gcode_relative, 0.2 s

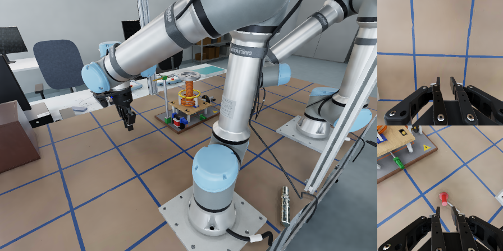R 223 -24 105, 24 -33 -91, -60 -79 13, 29. L 437 433 158, 0 0 -100, 100 4 0, 27. Camera -235 641 579, 66 -52 -54, -63 -78 -1

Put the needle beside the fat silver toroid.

T1 G91 G1 X1.6 Y-2.5 Z-5.2 A0.0 B0.0 C0.3 S35.2
T2 G91 G1 X0.0 Y0.0 Z0.0 A0.0 B0.0 C0.0 S27.3
